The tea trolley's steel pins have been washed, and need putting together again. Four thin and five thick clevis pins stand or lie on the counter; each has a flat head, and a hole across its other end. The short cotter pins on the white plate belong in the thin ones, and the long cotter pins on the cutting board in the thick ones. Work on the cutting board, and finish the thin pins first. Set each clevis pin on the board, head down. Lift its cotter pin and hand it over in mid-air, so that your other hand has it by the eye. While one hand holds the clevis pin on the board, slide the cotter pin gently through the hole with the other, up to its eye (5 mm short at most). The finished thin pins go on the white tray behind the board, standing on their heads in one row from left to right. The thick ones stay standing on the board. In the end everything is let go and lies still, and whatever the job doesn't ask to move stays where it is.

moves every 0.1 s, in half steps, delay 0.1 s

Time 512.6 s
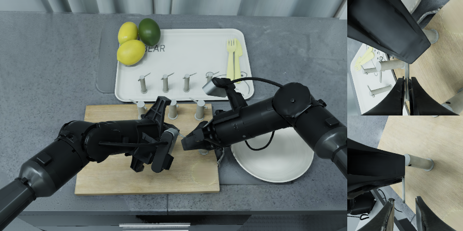C560 R509649319423564501558569544020 L503649327561567542463571440003

R500496502
R500496502
R500496502
R500496502
R500496502
R500496502
R500496502
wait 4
R500500502502500500480
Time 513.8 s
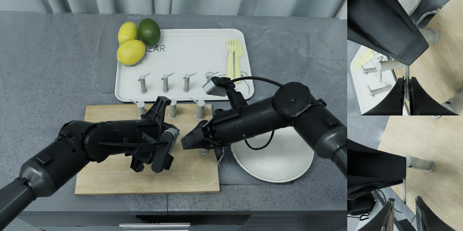C560 R509648320423564501558569544020 L503649327561567542463571440003

R500500500502500500480
R500500500500500500492
hold
hold
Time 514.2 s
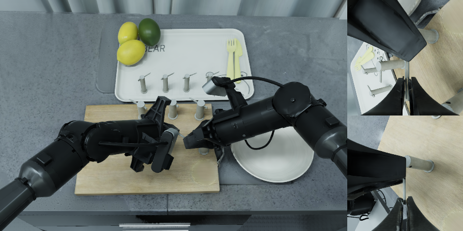C560 R509648320423564501558569544003 L503649327561567542463571440003

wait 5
L500500500500500500514
L500500500500500500511
L500500500498500500508
hold
hold
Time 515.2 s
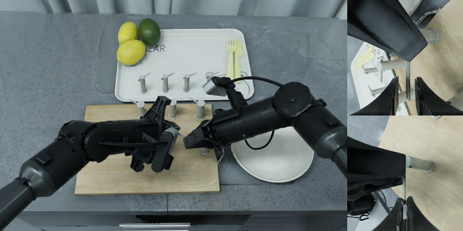C560 R509648320423564501558569544003 L503649327561567542463571440013

L500504498
L481484485
L464462472
L464460474
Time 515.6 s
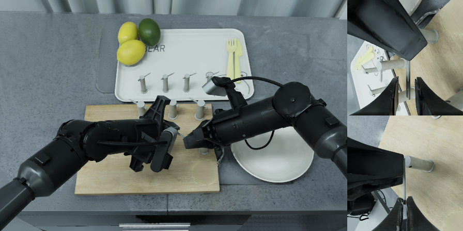C560 R509648320423564501558569544003 L502648326561567542463571439013

L468478478490492495500
L473498486479484487500
R504506498512498495498 L475516488469476482518
R508512495523494490498 L479526487462474478518
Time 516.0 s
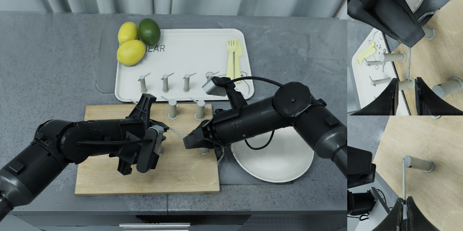C560 R509648320423564502557568545003 L496643324562567541472568432022

R509522491533492486498 L483532487460472477509
R509528487537490484498 L485532489462472476500
R509532489539490481498 L487532489462472476500
R509532491539490481498 L487532491462472476500
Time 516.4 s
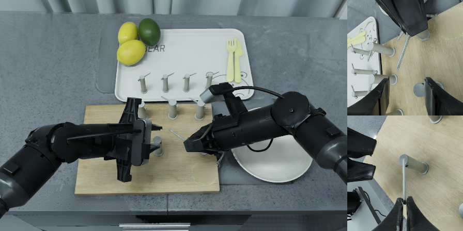C560 R509651319426567509558557557003 L494647323563567538489557419031

R512532493539490479498 L487532493462472474500
R512530493539490479498 L487532493464472474500
R512530495539488479498 L489532493464472474500
R514530495539488479498 L490532495464470474500
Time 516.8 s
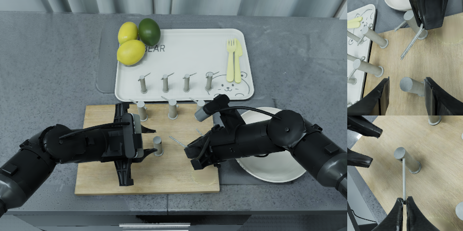C560 R510655317431570518558540571003 L491651322566566537509542410031

R514528497539488479498 L490530497464470474500
R512528499539488477498 L490532497464470474500
R510526503537490480498 L490534497464470474500
R510522505533490482498 L492534497466474476500
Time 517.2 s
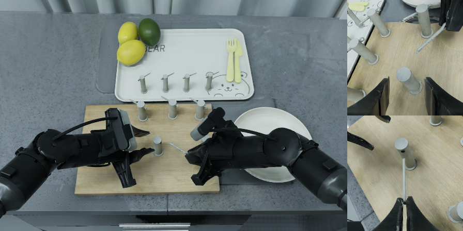C560 R510658316435571526555521581003 L489655323567563539530525408031

R510518505525494484498 L496530494473482482500
R509514507521496487498 L500528494477486485500
R507514508519496489498 L501530492479488487500
R507514510519496489498 L501530492479490487500
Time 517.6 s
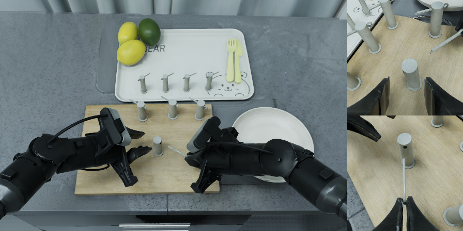C560 R510660315437571531552509585003 L487657325568560542544513411031

R503514510517496489498 L503532492479492489500
R501514512513498491498 L507530489483496491500
R503512510510500493498 L509526487486500493500
R507512510508502493498 L509520485490504495500
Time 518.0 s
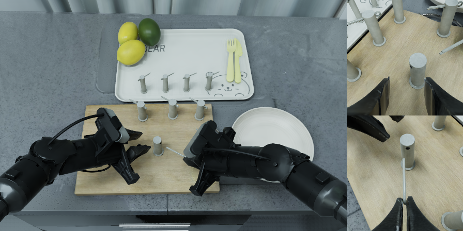C560 R509661316438570534550502587003 L486660326567560544552506415031

R507514510506502494498 L511516483492506497500
R507512510504502494498 L509514481492508499500
R509512509504502494498 L509514481492508499500
R509512507504502494498 L511514481492508499500
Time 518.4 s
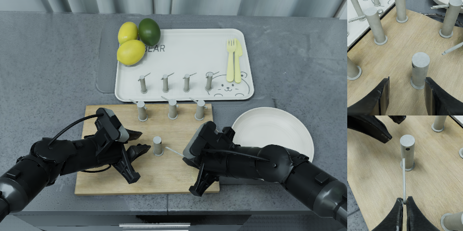C560 R509661316438570535550501587003 L486661327566560545553504415031

R507510508504502494498 L511512481494508498500
R504510506 L509508483494506498500
R502506502 L505504490496504498500
L504500496
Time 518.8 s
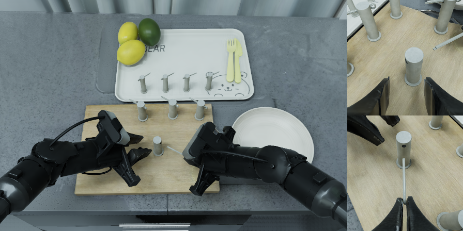C560 R510662317440571536550498587003 L486662325568561542551502414031

hold
hold
hold
R498498502 L512512503502502498500
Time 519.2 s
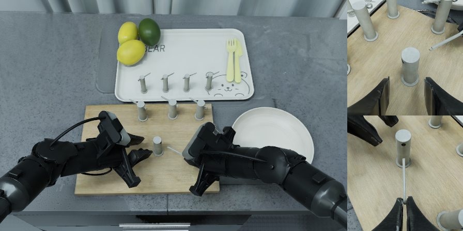C560 R510663317440572536550498587003 L487663324568561540550501414031

R494498504 L522524507
R494496504 L521524509
R492494507 L519522509
R493492509502498502498 L517520509
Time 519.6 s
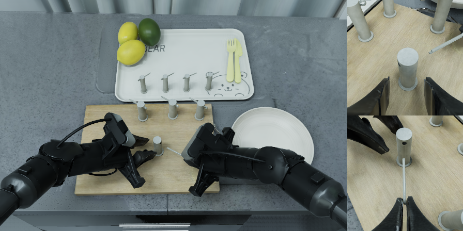C560 R510663317441572535550499587003 L489666325569560540549501413031

R493490509 L514518507
R491488509 L512516505
R491486509 L512514503
R491486509 L512512503
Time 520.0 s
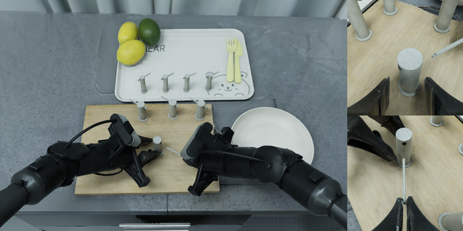C560 R509664317441572535550499587003 L491669327569560540550500414031

R491486509 L512512503
R489486509 L512510501
R490488507 L510504499
R492490505 L508500497
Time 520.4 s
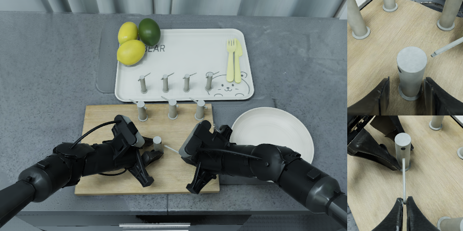C560 R508663318440572536550498587003 L493672327568561541551501414031

R494490504 L506496496
R496490504 L506496496
R496490504 L504494496
R496488504 L504494496
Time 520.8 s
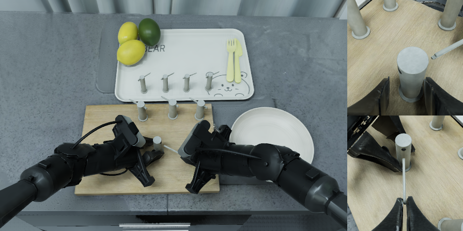C560 R508663318440572535550499587003 L493672328568561541551501414031

R496490502 L504494496
R498494502 L504496496
L504496496
L502496498
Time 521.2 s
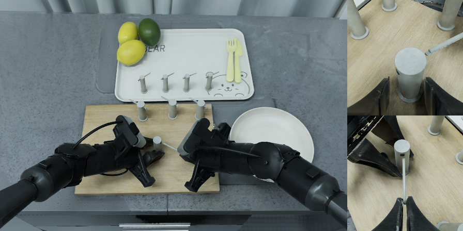C560 R508662319440571536550498587003 L493672327568561541551501414031

L502496498
L502496498
L502496498
hold
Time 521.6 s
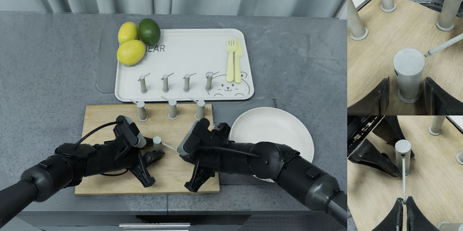C560 R507662318440571536549498587003 L493672327568561541550501414031

hold
hold
hold
L500500500498500500469
L500500500498500500469
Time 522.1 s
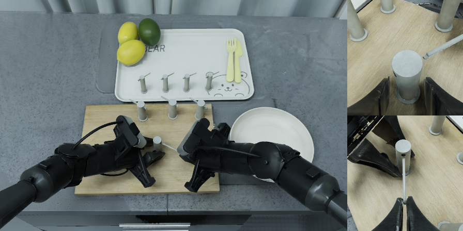C560 R507662318440571536549498587003 L494672327569560540550501413025

L498500500500500500482
L500500502500500500482
L500500502500500500482
L498502502
L500506502
L500506502
L500506500
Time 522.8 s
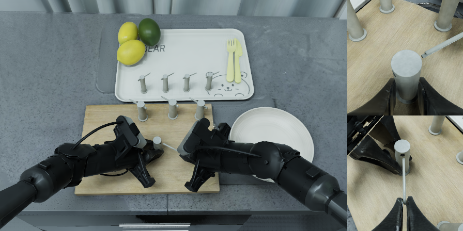C560 R508662319440571536549498587003 L494672327569560540550501413019

L498506500
L498506500
L498506500
L498506500
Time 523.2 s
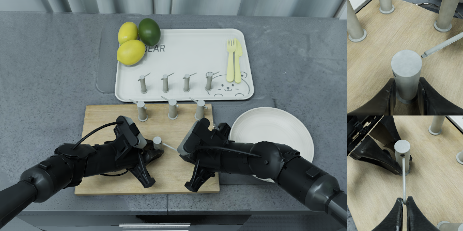C560 R508662319440571536549498587003 L494672327569560540550501413019

L500506500
L500506500
L500504500
L498504500
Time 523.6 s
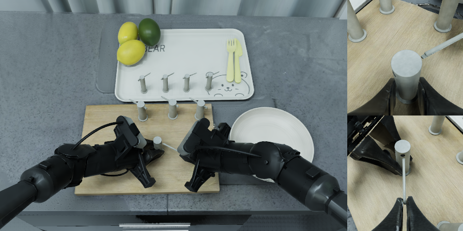C560 R508662319440571536549498587003 L494672327569560540550501413019

L498504500
L498504500
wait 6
R498498500
R496496500
R496496500
hold
hold
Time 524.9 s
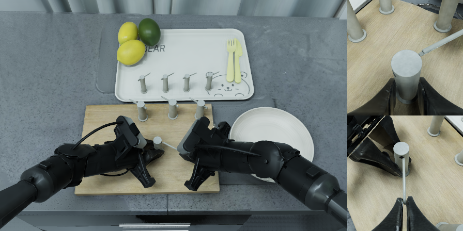C560 R507661319440571536550498587003 L494672327569560540550501413018

R498500496
R496500498
R494500498
R492500501
R494500502
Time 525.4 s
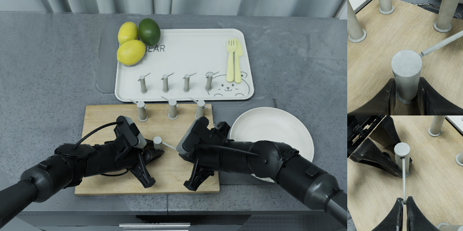C560 R507661319440571536549498587003 L494672327569560540549501413018

R496500502
R496498502
R496498502
R496498502
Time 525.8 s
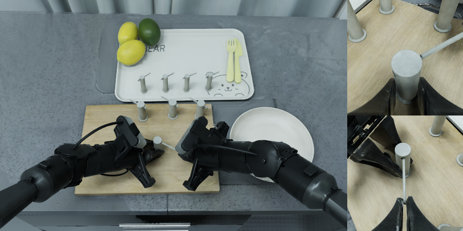C560 R507661319440572535549498587003 L494672327569560540550501413018

hold
R498498500
hold
hold
R500498500
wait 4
R500498498
hold
R500498496
R500498496
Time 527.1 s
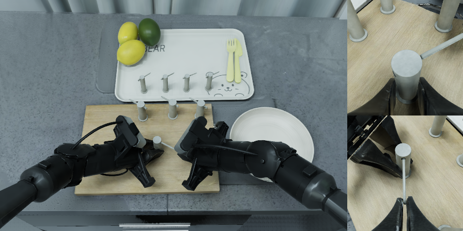C560 R506661319440571536550498587003 L494672327569560540550501413018

R502500496
R502500496
R504498498
R504500498
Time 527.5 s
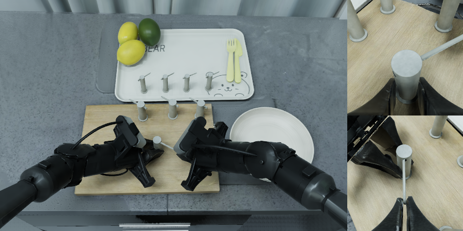C560 R506661319440571536550498587003 L494672327569560540550501413018

hold
R502500496
R500500496
R500500496
hold
R496500500
R490500505
R488500505
R485498509
R479498511
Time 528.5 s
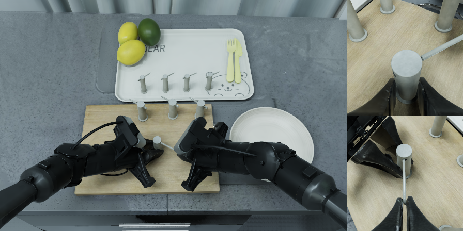C560 R506661319440572536550498587003 L494672327569560540550501413018

R479500513
R479500513
R479500513
R479500513
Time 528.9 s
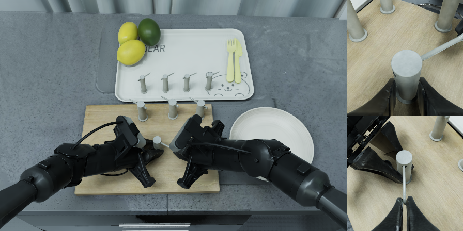C560 R504661320440572536550498587003 L494672327569560540550501413018

R479500513
R479500513
R479500513
R479500513
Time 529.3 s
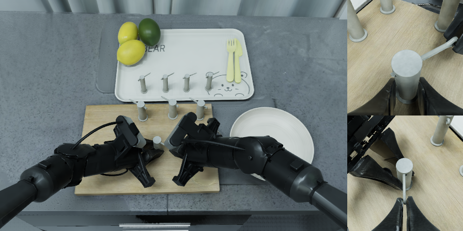C560 R502661321440572536550498587003 L494672327569560540550501413018

R479500513
R481500513
R483500511
R483500511
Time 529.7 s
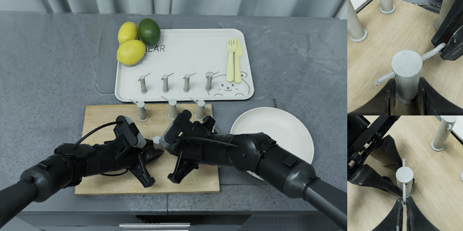C560 R499661323440572536550498587003 L494672327569560540550501413019

R483500513
R483500513
R487500511
R490500507
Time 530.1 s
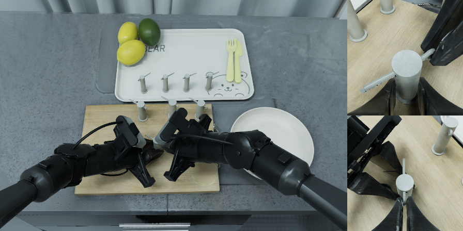C560 R498661324440572536550498587003 L494672327569560540550501413019

R494500506
R494502506
R494500506
R494500506
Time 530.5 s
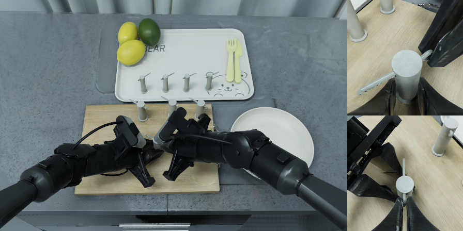C560 R497661324440572536550498587003 L494672327569560540550501413019

R496500504
R498500504
hold
hold
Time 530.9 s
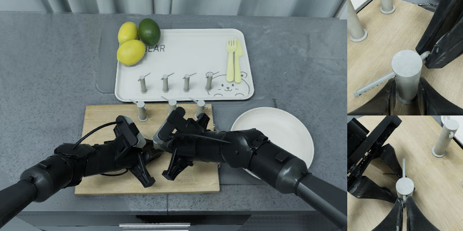C560 R497661324440572536549498587003 L494672327569560540550501413019

hold
hold
R500500502500500502514
R500500502500500502510
R500498500500500502506
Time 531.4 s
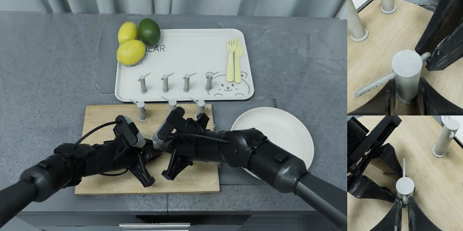C560 R497662324440572535549499587009 L493672327569560541550501414019

hold
hold
hold
L502502498500500502514
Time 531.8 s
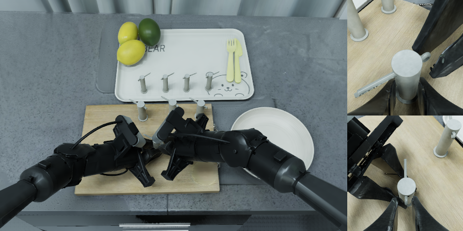C560 R496662324440572535549499587013 L493672327569560541550501414019

L502502498500500502511
L502502498500500502509
L500492502
L500492502
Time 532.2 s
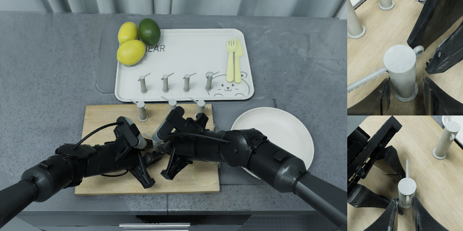C560 R496661324439571535549499587012 L493673327569561540550501413029

L502494502
R523494486 L483484491
R544488473 L465476480
R565476478500504500500 L454470475
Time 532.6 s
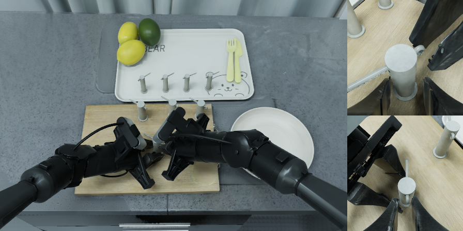C560 R498660323439571536549498587012 L492673326568562540549502413029

R577468487498506500500 L454462477
R570472493496506500500 L465460480502500494500
R574476495496508498500 L467454484501500492500
R578480497494510498500 L467450488501498492500
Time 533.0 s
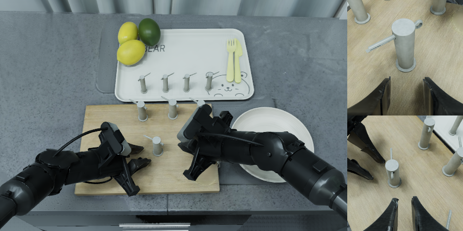C560 R508653322440569540553497585012 L485670322567563540549502413029

R582482499494512500500 L465444490501496492500
R586486498494512498540 L464440494500492494500
R586490496494512498540 L460436501498488496500
R580494493494512500534 L462434508500486498500
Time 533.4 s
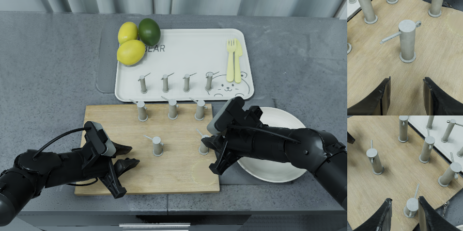C560 R522648323442568545559497581035 L479663319567562540551501414029

R577498489492512501515 L459434513500484498531
R575502487492512503505 L457438513500482500531
R553506488492508503500 L467452514500484498517
R543512489492506503500 L469456514500482498500
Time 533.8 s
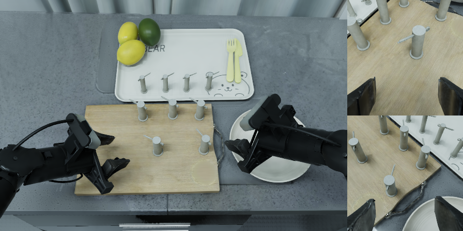C560 R535644322446568550565495576059 L473656319564564543555501417058

R539514489490506503500 L471460516502482498500
R531516490490504503500 L475462518504484498500
R525520488490502503500 L477464518504484498500
R521522489490502505500 L477466520504484498500
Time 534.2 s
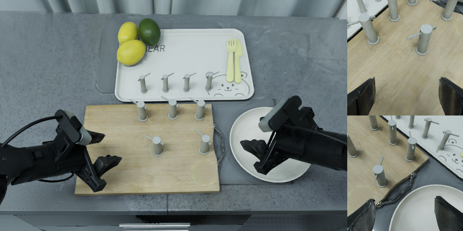C560 R542643322448567553568494573059 L469652319560566545560500420059

R519522491490502505500 L479466519504484498500
R515522491488500505500 L481468519506486498500
R512524493488500505500 L481468521506486498500
R509526491488500505500 L481468521506486498500
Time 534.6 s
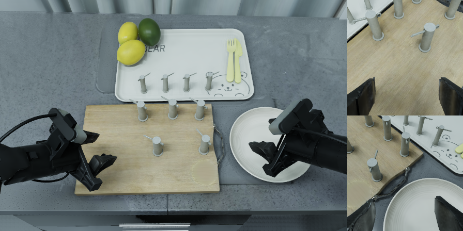C560 R546643321449567555569494572059 L467650318558568546562499422059

R509528491488500507500 L481468521506486498500
R508528493488500507500 L481470521508484497500
R502524494488498507500 L487472521508486495500
R496522494488498507500 L489474523508488495500
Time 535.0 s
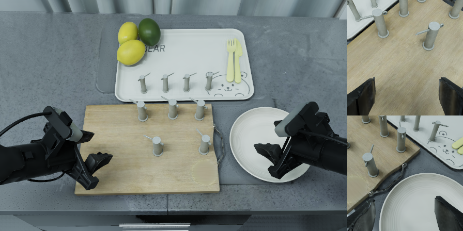C560 R549645320450567555570494571059 L465649318555569547565500424059

R494520494488498507500 L491476523508490495500
R494520494488498507500 L493478522508492495500
R494518494488498507500 L493478522508492495500
R494518494488498507500 L493478522510492495500
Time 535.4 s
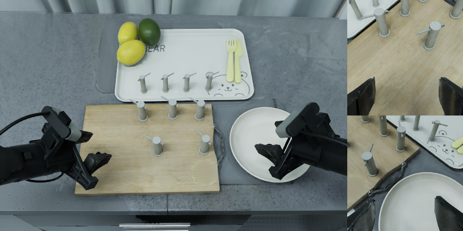C560 R549645320450566555570494571059 L464649318555569547566500425059

R494518496490498505500 L495482520508492495500
R496516498492498503500 L497488516506494496500
R498512500494498502500 L499490512504496498500
R498506500 L498496506
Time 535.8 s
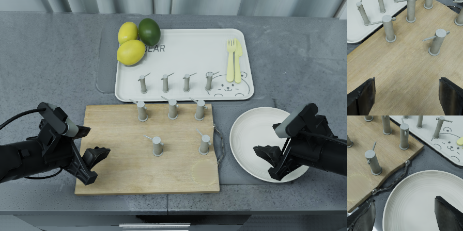C560 R549646320448567553570498572059 L464646320555567551568500427059

hold
hold
hold
hold
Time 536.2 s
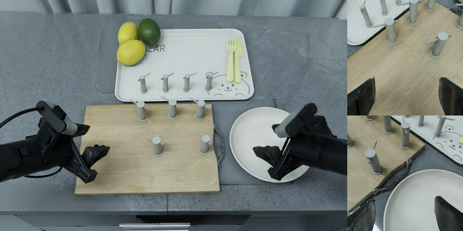C560 R549647320447567552570499572059 L464646321554566552568501427059

hold
hold
hold
hold
